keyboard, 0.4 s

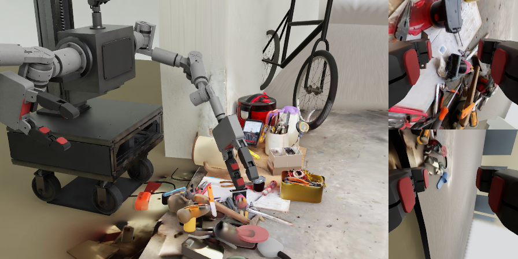R -423 493 1345, 88 36 -29, 35 -93 -11, 106. L 225 842 1654, 33 74 -58, 30 -67 -68, 106. Camera 904, 0 34 94, 100 0 0

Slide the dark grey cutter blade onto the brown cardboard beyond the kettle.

L> d18 w12 l1
